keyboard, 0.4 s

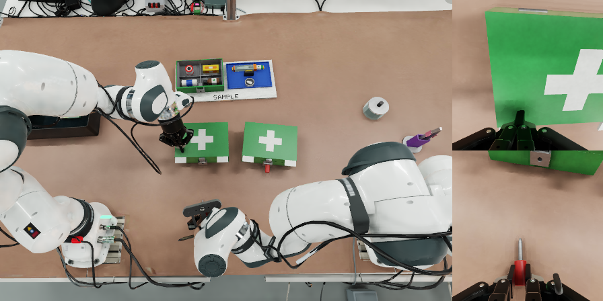R -87 1019 128, -13 87 48, 97 0 25, 16. L -175 946 355, 15 91 -38, 99 -13 10, 0. Camera 1034, -1 94 35, 100 1 0

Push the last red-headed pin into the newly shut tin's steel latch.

R> x16
